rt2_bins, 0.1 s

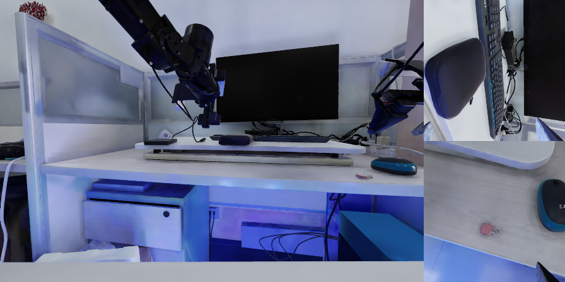R 314 -360 105, 74 7 -67, 8 -100 -2, 88. L 503 -35 168, 89 -32 -33, 31 -13 94, 80. Camera -50 -18 112, 100 1 -7, 1 -100 -1

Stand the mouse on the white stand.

0 135 121 126 127 134 127 0 124 139 129 127 128 127 22
